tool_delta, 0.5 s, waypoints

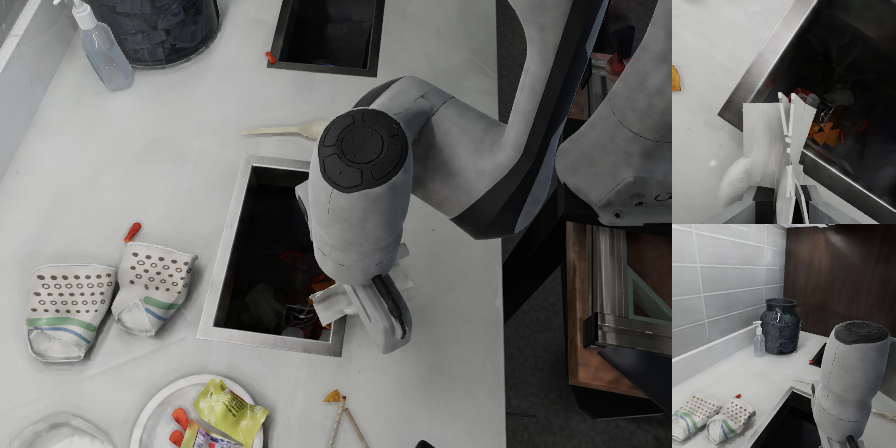R 21 609 236, 0 100 -1, -44 1 90, 8. Camera 667, 0 88 47, 100 0 0

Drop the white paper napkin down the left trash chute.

R536568495499500421496
